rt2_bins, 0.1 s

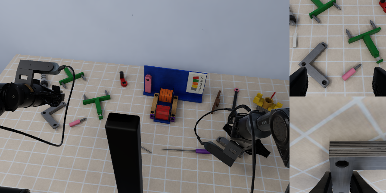R 321 -299 22, 40 -30 -87, 58 81 -1, 20. L 288 297 203, 71 1 -70, 2 -100 0, 63. Camera -191 -49 766, 67 10 -74, 15 -99 0

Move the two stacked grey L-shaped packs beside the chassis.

0 129 127 136 130 126 122 236 128 128 128 128 128 128 93
